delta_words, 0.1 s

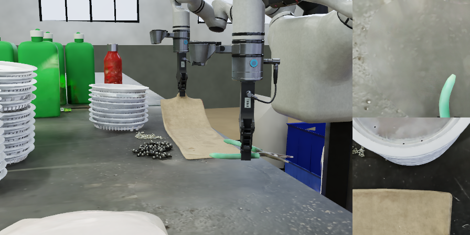R 19 153 1304, 1 100 -5, -17 5 98, 9. L 131 195 707, 0 100 0, 12 -1 99, 16. Camera 253, 0 18 98, 100 0 0

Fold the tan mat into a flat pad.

R right 1 up 59 near 5 tipnear 1 close 9 L right 0 close 16
